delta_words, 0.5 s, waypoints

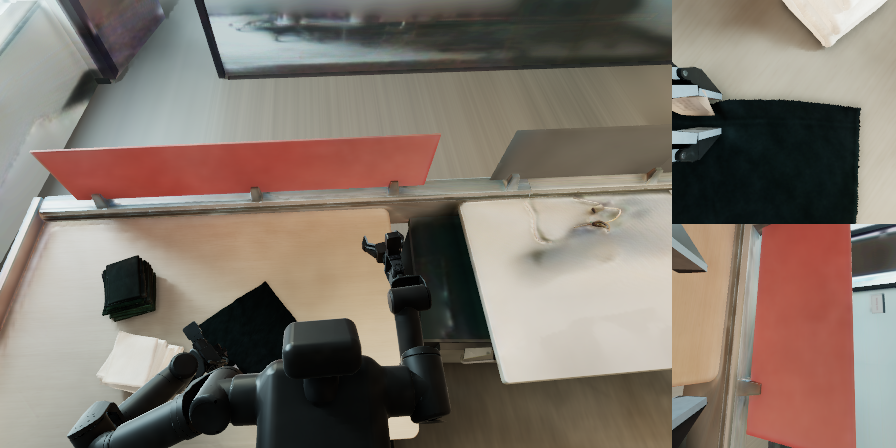R 151 1173 682, -20 28 94, 98 2 21, 107. L -423 1385 279, -9 99 11, 76 0 65, 30. Camera 1402, 0 85 52, 100 0 0

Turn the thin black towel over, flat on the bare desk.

L left 2 up 2 near 2 tipaway 0 close 30
